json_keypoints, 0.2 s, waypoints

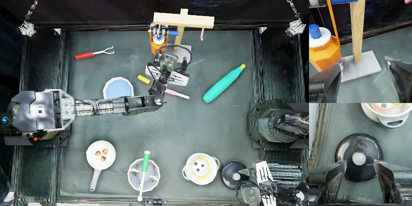R -199 -318 72, -6 40 -92, 99 17 0, 44. L 252 -60 132, 85 -32 -42, -32 -94 7, 65. Camera -3 -5 843, 11 3 -99, 1 -100 -3
{"right": {"points": [-191.3, -365.5, 181.4, -230.6, -323.1, 71.5, -167.4, -312.3, 71.7]}, "left": {"points": [150.7, -21.6, 182.3, 238.8, -100.2, 134.8, 266.1, -20.4, 128.8]}}

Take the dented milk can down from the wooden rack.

{"right": {"points": [-191.1, -367.5, 209.6, -232.0, -325.1, 100.1, -168.1, -313.9, 99.8]}, "left": {"points": [144.9, -8.6, 193.0, 239.1, -78.5, 143.4, 259.3, 4.1, 138.5]}}
